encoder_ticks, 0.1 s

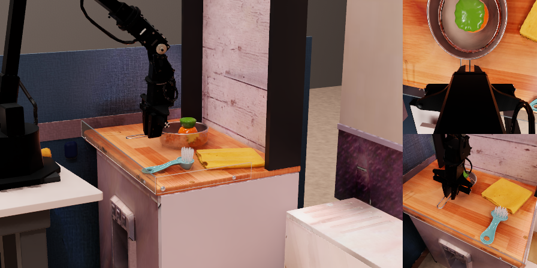R joints 6 11 30 19 50 -11, 283 60 37, 0 19 -98, 8 -98 -19, 13. Camera -195 -1062 362, 44 86 -26, 89 -46 1
2111,2171,2393,2259,2618,1921,13

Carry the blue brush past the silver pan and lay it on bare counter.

2110,2154,2381,2251,2645,1933,13
